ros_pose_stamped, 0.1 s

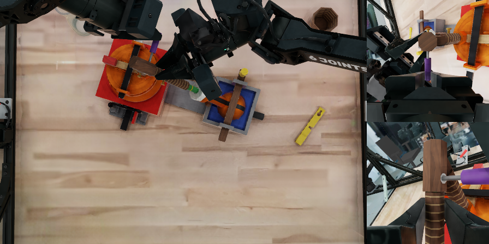R 117 50 208, -41 89 -22, 83 26 -49, 18. L 177 63 234, -21 -69 -70, 23 66 -72, 10. Camera -4 4 865, 4 1 -100, -1 -100 -1
right_pose: {position: {x: 0.1172, y: 0.0505, z: 0.2080}, orientation: {x: -0.577, y: -0.525, z: -0.189, w: 0.596}}
right_gripper: {position: 0.0179}
left_pose: {position: {x: 0.1770, y: 0.0632, z: 0.2335}, orientation: {x: -0.148, y: -0.909, z: 0.386, w: 0.052}}
left_gripper: {position: 0.0099}

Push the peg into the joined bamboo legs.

right_pose: {position: {x: 0.1173, y: 0.0505, z: 0.2078}, orientation: {x: -0.577, y: -0.525, z: -0.189, w: 0.596}}
right_gripper: {position: 0.0000}
left_pose: {position: {x: 0.1698, y: 0.0655, z: 0.2325}, orientation: {x: -0.152, y: -0.909, z: 0.385, w: 0.051}}
left_gripper: {position: 0.0000}
